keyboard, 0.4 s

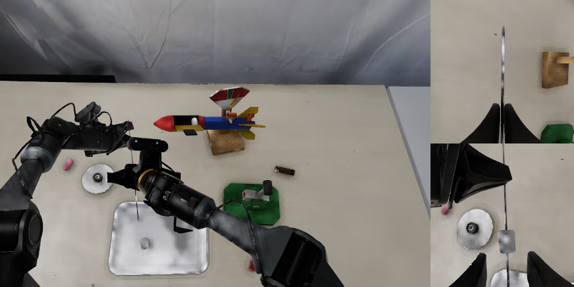R -155 743 327, -40 76 52, 92 36 18, 32. L -201 787 436, 53 76 38, 76 -62 17, 2. Camera 926, 4 88 48, 100 -4 0

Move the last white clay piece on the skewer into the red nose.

R> d1 L> x2
